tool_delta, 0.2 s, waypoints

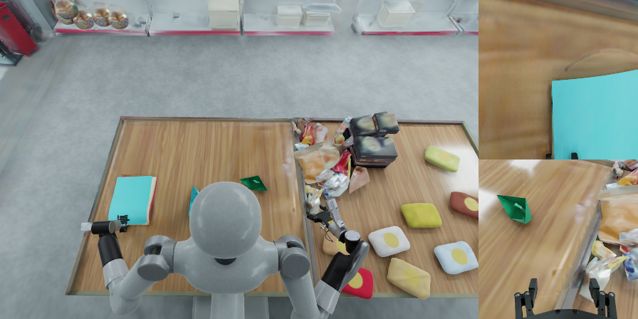R 393 1192 398, -32 59 74, 91 0 40, 69. L -609 1391 387, -2 94 34, -6 -34 94, 26. Camera 1418, 1 87 50, 100 -1 0

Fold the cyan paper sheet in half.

L500500503500500500498
